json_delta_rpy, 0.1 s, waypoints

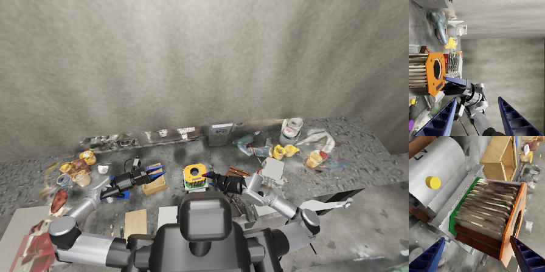R 381 -45 139, 36 76 -54, 21 50 84, 84. L 390 180 275, 38 -93 0, 0 0 100, 56. Camera -106 -21 1155, 62 -2 -78, -5 -100 -1

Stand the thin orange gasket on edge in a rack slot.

{"right": {"position": {"x": 2.2, "y": -5.0, "z": -2.6}, "rotation": {"roll": 0.5, "pitch": 0.1, "yaw": -0.7}, "grip": 0.81}, "left": {"position": {"x": 0.0, "y": -0.1, "z": 0.0}, "rotation": {"roll": 0.0, "pitch": 0.1, "yaw": 0.1}}}
